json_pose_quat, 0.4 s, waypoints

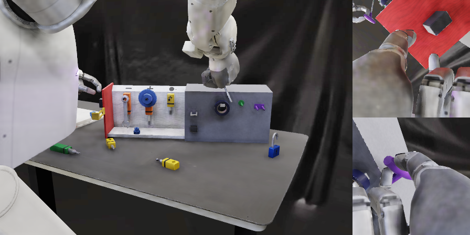R 508 -314 225, 64 67 -38, -2 50 86, 13, tips -40 -89 193, -38 -107 192, -23 -77 97, -3 -80 91, 15 -86 82. L 426 92 150, 23 -80 -55, 94 33 -9, 37, tips -45 76 198, -43 120 198, -20 77 100, 0 78 93, 19 82 85. Camera -416 -695 397, 84 46 -29, 48 -87 0
{"right": {"position": [0.508, -0.314, 0.225], "rotation": [0.299, 0.160, 0.814, 0.472], "gripper": 0.013, "thumb": [-0.040, -0.089, 0.193], "index": [-0.038, -0.107, 0.192], "middle": [-0.023, -0.077, 0.097], "ring": [-0.003, -0.080, 0.091], "little": [0.015, -0.086, 0.082]}, "left": {"position": [0.426, 0.092, 0.150], "rotation": [0.363, 0.493, 0.729, -0.305], "gripper": 0.037, "thumb": [-0.045, 0.076, 0.198], "index": [-0.043, 0.120, 0.198], "middle": [-0.020, 0.077, 0.100], "ring": [0.000, 0.078, 0.093], "little": [0.019, 0.082, 0.085]}}

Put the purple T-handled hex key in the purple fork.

{"right": {"position": [0.491, -0.387, 0.189], "rotation": [0.358, 0.405, 0.637, 0.549], "gripper": 0.000, "middle": [-0.023, -0.077, 0.098]}, "left": {"rotation": [0.364, 0.494, 0.728, -0.305], "gripper": 0.040, "thumb": [-0.044, 0.077, 0.198]}}
